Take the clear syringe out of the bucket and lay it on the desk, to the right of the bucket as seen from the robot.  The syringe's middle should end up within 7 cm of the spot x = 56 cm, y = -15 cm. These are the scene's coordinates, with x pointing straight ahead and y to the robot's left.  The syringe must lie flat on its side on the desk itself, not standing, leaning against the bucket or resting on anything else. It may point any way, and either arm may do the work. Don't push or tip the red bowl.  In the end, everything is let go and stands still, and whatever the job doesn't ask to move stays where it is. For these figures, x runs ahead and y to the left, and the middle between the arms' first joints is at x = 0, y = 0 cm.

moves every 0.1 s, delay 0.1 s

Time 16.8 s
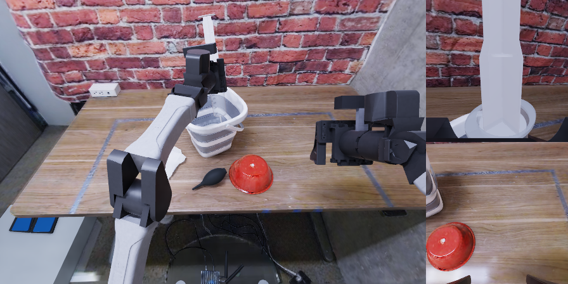C547 R575606334497568573600503501074 L505592410528520594595478476045

L491427492517498494490
L491428492517498494490
L491429492517498495490
L492415491520498491490
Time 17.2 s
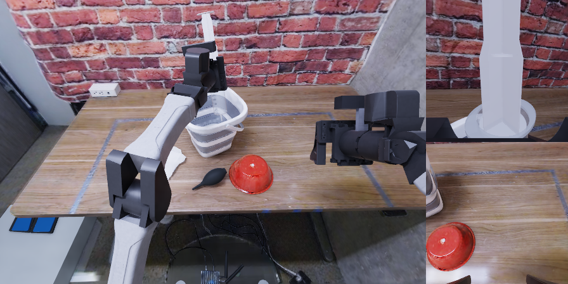C547 R575606334497568573600503501074 L505591410528518594594477476045

L492416490519498491490
L491418490519498492490
L491421490518498493490
L491423490518498494490
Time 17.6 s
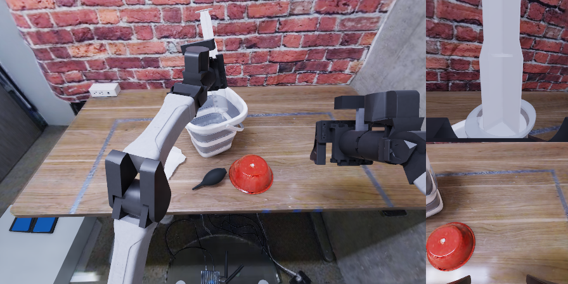C547 R575606334497568573600503501074 L505589411528516595594475476045

L491425490517498495490
L491426490517498495490
L491426490517498495490
L490426490517498495490
L491426490517498495490
L490426490517498495490
L490426490517498495490
L491426490517498495490
L491426490517498495490
L500500500500500500490
hold
L500498500
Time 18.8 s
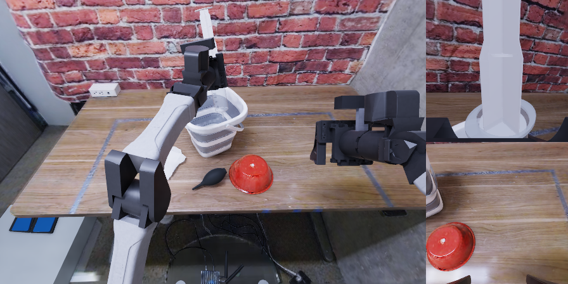C547 R575606334497568573600503501074 L505588411528515595594475476045

L500496500
L500495501
L500494501
L500494501
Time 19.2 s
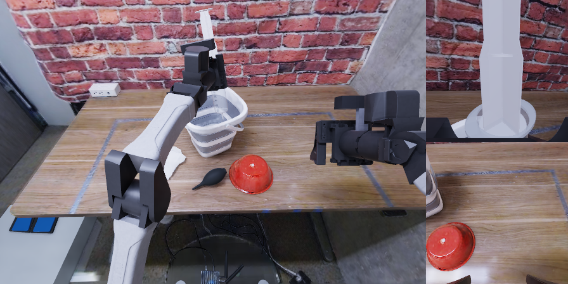C547 R575606334497568573600503501074 L505589410528516595594475476045

L500493501
L500493501
L500493501
L499484497505499498490
L497476494507497497490
L495460489511495496490
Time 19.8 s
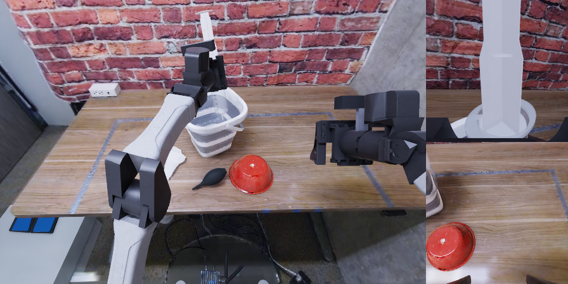C547 R575605334497568573600503501074 L505592410528519594594475477045

L492431484517494494490
L492411485521494493490
L493400489524496492490
L493403492524496492490
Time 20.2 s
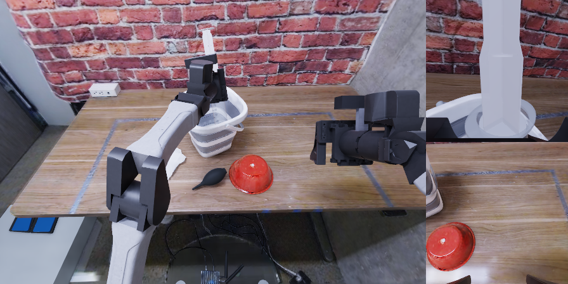C547 R575605334497568573600503501074 L505602408525526593595475481045

L493419493520497493490
L491422489518496493490
L490418484517494493490
L490421484517495493490
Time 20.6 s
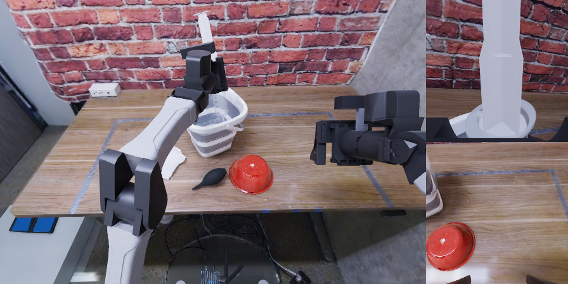C547 R575605334497568573600503501074 L504589407524516596595474481045

L491423484517496494490
L492430486516497494490
L490424484516496493490
L491430485515496494490
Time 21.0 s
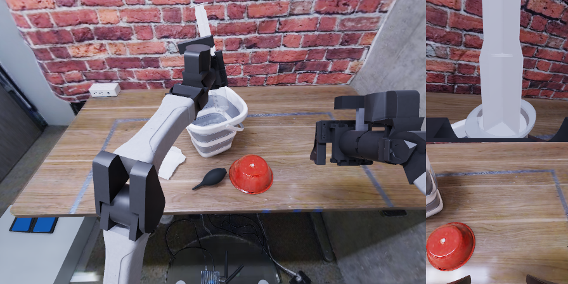C547 R575605334497568573600503501074 L504583406522512597595473482045

L490419480516495493490
L491422480515496493490
L491426482515496494490
L489419477514495493490
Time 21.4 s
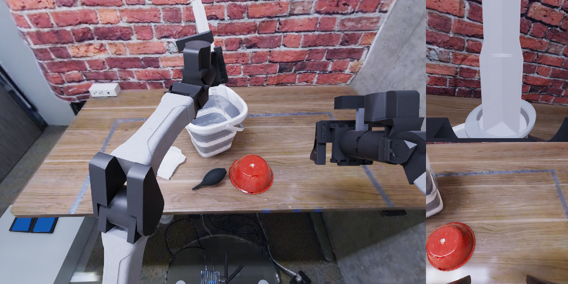C547 R575605334497568573600503501074 L503579405519509598595472484045

L489425479513495494490
L489428480513496494490
L490430481513497495490
L488419475513496494490
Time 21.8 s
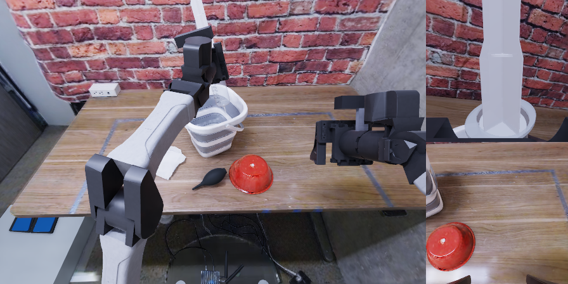C547 R575605334497568573600503501074 L503577403517509598595471486045

L488421476513496494490
L489422477513497494490
L490426479513497494490
L490433481513498495490
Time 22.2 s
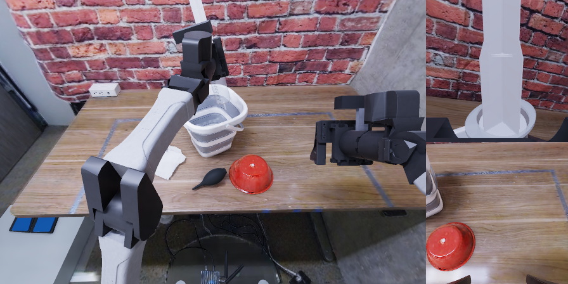C547 R575605334497568573600503501074 L502572402516508598595470487045

L489426472511496494490
L490429473511496495490
L490429474511497495490
L490429477513498495490
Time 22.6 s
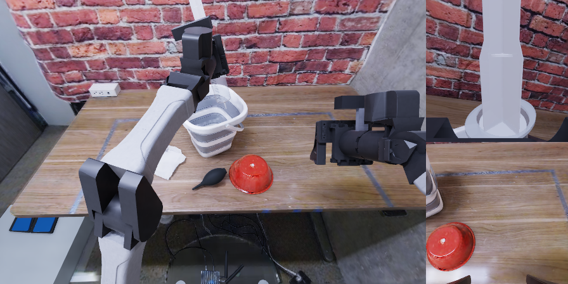C547 R575605334497568573600503501074 L502571400514509599595469489045

L488422470512496494490
L487426472512496494490
L488428473512496494490
L489432476513497494490
